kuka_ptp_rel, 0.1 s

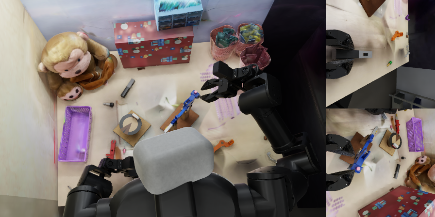R joints -21 -40 15 -120 12 54 83, 448 -177 230, 19 58 -79, 96 -28 2, 33. L joints 22 22 -11 -100 -16 -13 -71, 185 34 24, -9 -86 -50, -99 10 -1, 22. Camera 6 15 1266, 35 -2 -93, -10 -99 -2

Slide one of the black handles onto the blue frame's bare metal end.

R: PTP_REL {A1 -2.62, A2 -1.05, A3 3.42, A4 -0.07, A5 1.22, A6 -0.15, A7 1.93}
R: GRIP(34.2)
L: PTP_REL {A1 2.10, A2 -0.86, A3 1.78, A4 -1.18, A5 2.05, A6 0.51, A7 1.29}
L: GRIP(0.0)
